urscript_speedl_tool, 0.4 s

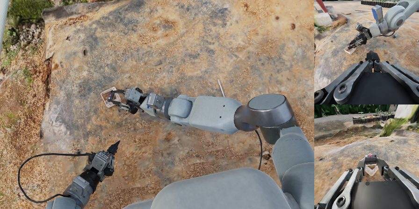R -163 1399 332, -84 46 27, 30 -2 95, 33. L -127 1288 149, 47 48 74, 84 0 -54, 0. Camera 1447, 0 98 21, 100 0 0

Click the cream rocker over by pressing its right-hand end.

speedl(in_tool([-0.022, 0.000, 0.012, 0.00, 0.00, 0.00]), a=5) # right
rq_move(205) # right
speedl(in_tool([0.000, 0.000, 0.000, 0.00, 0.00, 0.00]), a=5) # left
rq_move(255) # left
